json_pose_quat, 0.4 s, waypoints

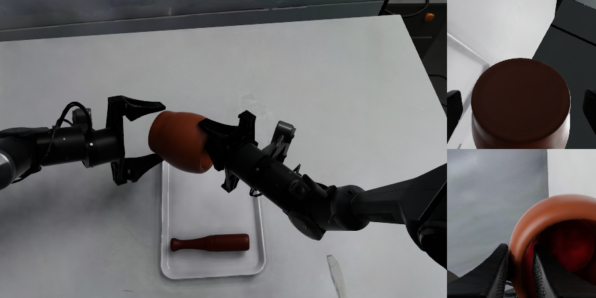R 361 1 165, 77 63 -9, -28 21 -94, 20. L 393 93 126, 34 -87 -36, 48 -16 86, 99. Camera 17 23 745, 47 -7 -88, -14 -99 0
{"right": {"position": [0.361, 0.001, 0.165], "rotation": [0.648, -0.603, 0.429, -0.182], "gripper": 0.020}, "left": {"position": [0.393, 0.093, 0.126], "rotation": [0.566, 0.763, 0.311, -0.006], "gripper": 0.099}}

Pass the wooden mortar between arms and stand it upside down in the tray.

{"right": {"gripper": 0.000}, "left": {"position": [0.401, 0.084, 0.119], "rotation": [0.564, 0.766, 0.309, -0.001], "gripper": 0.100}}
